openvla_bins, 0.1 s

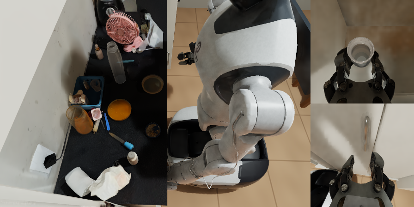R 162 -292 1283, -98 18 10, -11 -86 49, 49. L -147 412 1025, -89 20 42, 4 -87 49, 57. Camera 1216, 0 -49 -87

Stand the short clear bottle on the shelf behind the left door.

128 128 128 128 128 128 107 128 128 128 127 129 127 174
